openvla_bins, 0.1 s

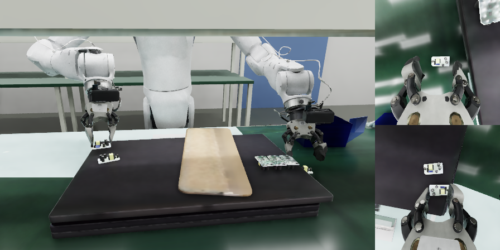R -243 44 694, 17 93 -32, -93 5 -36, 44. L 340 96 710, -1 94 -33, -99 3 12, 74. Camera 353, 0 -95 -31

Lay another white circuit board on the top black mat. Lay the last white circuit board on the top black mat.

133 131 133 128 127 126 0 128 133 129 128 128 128 158
